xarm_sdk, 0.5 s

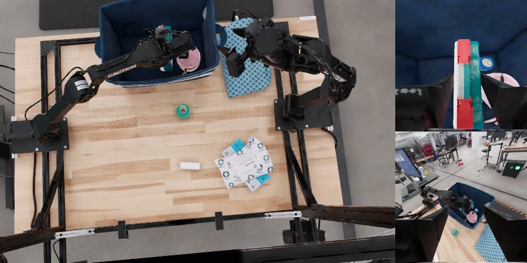R 121 -196 491, 55 70 -46, 71 -68 -18, 65. L 272 -2 139, 59 -5 -80, -8 -100 0, 46. Camera -298 -73 1479, 18 -2 -98, -9 -100 0
right.set_servo_cartesian([121.2, -195.7, 491.2, -158.5, -60.2, 27.5])
right.set_gripper_position(698)
left.set_servo_cartesian([272.1, -2.1, 138.8, 179.8, -36.5, -4.7])
left.set_gripper_position(495)

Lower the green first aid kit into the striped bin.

right.set_servo_cartesian([121.3, -195.8, 491.2, -158.4, -60.2, 27.4])
right.set_gripper_position(705)
left.set_servo_cartesian([271.7, -2.0, 140.0, 179.8, -36.5, -4.7])
left.set_gripper_position(829)
